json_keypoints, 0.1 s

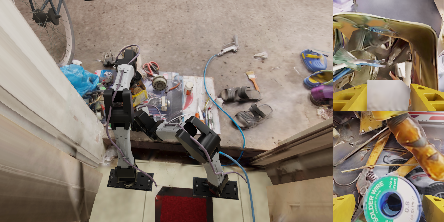R 303 202 31, 56 46 -69, 45 -87 -20, 67. L 502 275 101, 33 16 -93, 74 -65 15, 41. Camera -132 33 924, 50 3 -87, 9 -100 2
{"right": {"points": [236.3, 147.0, 114.6, 283.3, 239.6, 40.1, 323.0, 163.8, 22.3]}, "left": {"points": [462.7, 255.8, 212.7, 524.8, 255.2, 105.6, 479.6, 294.6, 96.4]}}

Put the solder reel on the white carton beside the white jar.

{"right": {"points": [236.3, 147.0, 114.6, 284.0, 238.2, 39.8, 322.3, 165.2, 22.6]}, "left": {"points": [462.7, 255.8, 212.7, 509.6, 268.4, 102.5, 494.7, 281.4, 99.5]}}
